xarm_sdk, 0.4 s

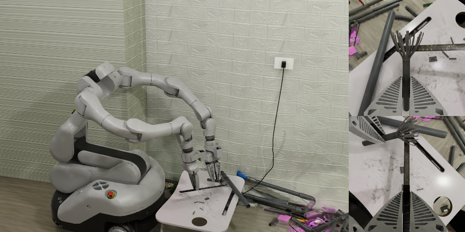R 564 -30 109, 17 10 -98, 72 -69 5, 16. L 630 155 67, 21 -20 -96, -69 -72 0, 16. Camera 1166 -2169 1462, -30 87 -38, 95 32 0
right.set_servo_cartesian([564.4, -29.6, 109.3, 176.9, -11.0, 47.0])
right.set_gripper_position(114)
left.set_servo_cartesian([629.8, 155.1, 67.2, 179.8, -17.0, -43.6])
left.set_gripper_position(113)

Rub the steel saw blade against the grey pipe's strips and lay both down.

right.set_gripper_position(74)
left.set_servo_cartesian([606.0, 126.8, 67.1, 179.6, -17.5, -43.3])
left.set_gripper_position(0)
